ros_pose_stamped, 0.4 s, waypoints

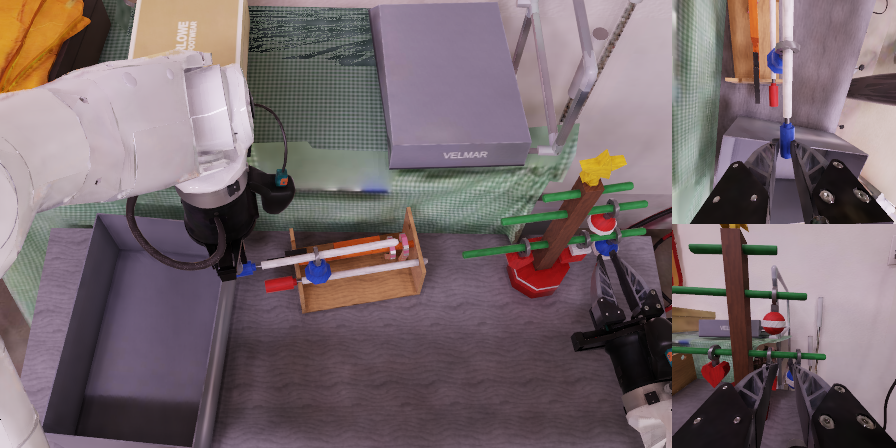R 395 -336 2, 98 19 -1, 19 -98 0, 20. L 367 131 61, -20 -4 -98, -96 -19 20, 16. Camera 24 3 876, 44 0 -90, 1 -100 0
right_pose: {position: {x: 0.3954, y: -0.3364, z: 0.0020}, orientation: {x: -0.707, y: -0.065, z: -0.700, w: 0.068}}
right_gripper: {position: 0.0199}
left_pose: {position: {x: 0.3666, y: 0.1308, z: 0.0612}, orientation: {x: 0.770, y: -0.630, z: -0.067, w: 0.078}}
left_gripper: {position: 0.0159}

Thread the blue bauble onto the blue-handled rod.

right_pose: {position: {x: 0.4000, y: -0.3531, z: 0.0007}, orientation: {x: -0.704, y: -0.063, z: -0.704, w: 0.063}}
right_gripper: {position: 0.0203}
left_pose: {position: {x: 0.3669, y: 0.1309, z: 0.0617}, orientation: {x: 0.767, y: -0.634, z: -0.065, w: 0.077}}
left_gripper: {position: 0.0000}
